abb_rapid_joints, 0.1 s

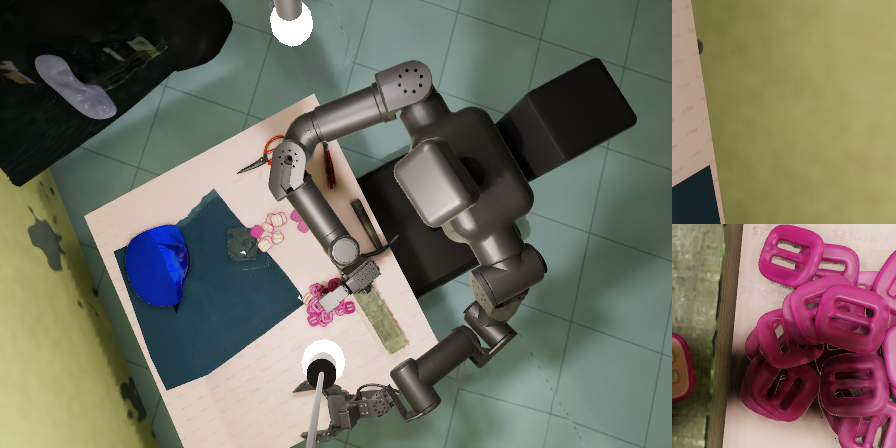R joints -79 -11 107 -104 -159 2 -74, 278 82 57, 0 -1 -100, 20 -98 1, 58. L joints -3 22 12 -109 17 34 -23, 591 328 201, 93 -27 -24, -28 -96 0, 108. Camera 340 80 1512, -6 -11 -99, -90 44 0
T_ROB_R: MoveAbsJ [-79.5,-10.6,107.4,-104.1,-159.3,2.3,-73.7], vmax, fine, tool0;
T_ROB_R: g_MoveTo 57.7;
T_ROB_L: MoveAbsJ [-2.8,22.5,12.4,-109.3,17.5,34.1,-23.5], vmax, fine, tool0;
T_ROB_L: g_MoveTo 108.0;

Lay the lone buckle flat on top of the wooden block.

T_ROB_R: MoveAbsJ [-81.5,-11.6,105.1,-107.1,-161.6,1.7,-76.2], vmax, fine, tool0;
T_ROB_R: g_MoveTo 58.0;
